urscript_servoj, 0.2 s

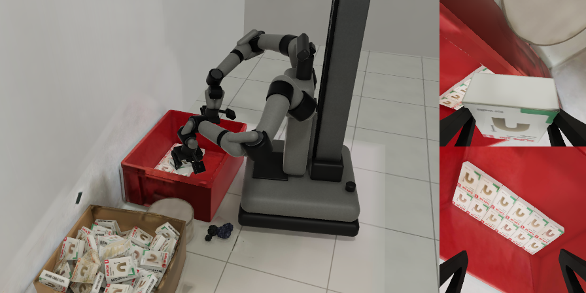R joints -72 44 -77 -113 -48 -44 -73, 376 -89 299, 25 -19 -95, -32 91 -27, 89. L joints -43 62 -47 -122 -133 -65 12, 427 183 289, 28 -18 -94, 76 64 10, 63. Camera 93 1577 1354, 11 -82 -56, -99 -13 0
servoj([-1.2602, 0.7724, -1.3456, -1.9656, -0.8306, -0.7720, -1.2789]) # right
rq_move(3) # right
servoj([-0.7440, 1.0850, -0.8200, -2.1243, -2.3214, -1.1275, 0.2149]) # left
rq_move(76) # left

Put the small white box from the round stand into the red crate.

servoj([-1.2550, 0.7379, -1.3216, -1.9585, -0.9530, -0.8966, -1.1984]) # right
servoj([-1.0614, 0.9908, -1.1928, -1.9672, -2.3469, -0.9140, 0.2472]) # left
rq_move(130) # left
